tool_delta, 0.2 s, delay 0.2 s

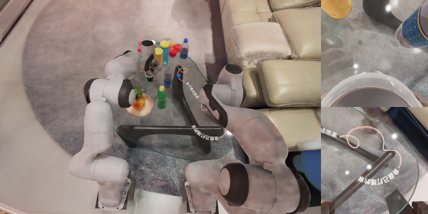R 301 866 531, 0 100 0, 74 0 -67, 78. L -71 1035 872, 1 100 -2, 73 -2 -68, 61. Camera 1175, 0 86 51, 100 0 0

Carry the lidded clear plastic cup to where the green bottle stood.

R500500500500500500500 L520472557501500508495
